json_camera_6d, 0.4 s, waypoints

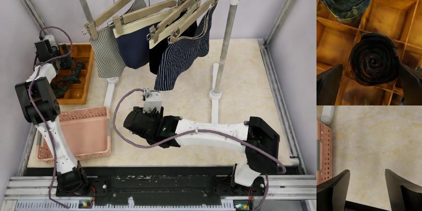R -53 62 878, -22 -35 91, 97 -2 23, 56. L -486 -213 1146, -22 -40 89, 95 -28 11, 86. Camera 955, -4 -48 -87
{"right": {"position": [-0.053, 0.062, 0.878], "rotation": [0.066, -0.936, -0.346, 0.972, -0.017, 0.233], "gripper": 0.056}, "left": {"position": [-0.486, -0.213, 1.146], "rotation": [-0.209, -0.871, -0.444, 0.952, -0.285, 0.111], "gripper": 0.086}}

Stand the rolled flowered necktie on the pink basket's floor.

{"right": {"position": [-0.053, 0.062, 0.878], "rotation": [0.066, -0.936, -0.346, 0.972, -0.017, 0.233], "gripper": 0.056}, "left": {"position": [-0.485, -0.218, 1.157], "rotation": [-0.205, -0.879, -0.430, 0.955, -0.276, 0.110], "gripper": 0.086}}
